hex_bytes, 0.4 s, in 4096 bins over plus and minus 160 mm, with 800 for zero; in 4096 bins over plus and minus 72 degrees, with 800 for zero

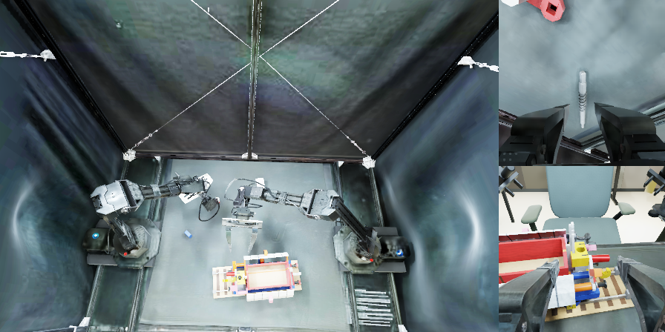R -9 1053 185, -7 14 -99, -100 -3 6, 61. L -227 1172 476, -28 91 30, -72 1 -69, 29. Camera 1235, 2 89 45, 100 -2 0

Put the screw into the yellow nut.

8068047FE80080080003C83A8219297E57F67F984E
